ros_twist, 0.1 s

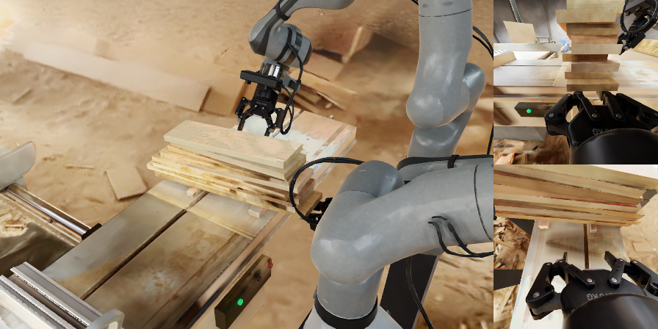R 496 -173 84, -2 63 -78, 100 3 0, 87. L 214 1 51, 97 1 -23, 1 -100 0, 39. Camera -166 848 866, 45 -67 -59, -83 -56 0

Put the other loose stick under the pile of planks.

right_twist: {linear: {x: -0.039, y: -0.059, z: 0.035}, angular: {x: 0.00, y: 0.00, z: 0.00}}
right_gripper: {position: 0.088}
left_twist: {linear: {x: -0.007, y: 0.001, z: -0.082}, angular: {x: 0.00, y: 0.00, z: 0.00}}
left_gripper: {position: 0.039}
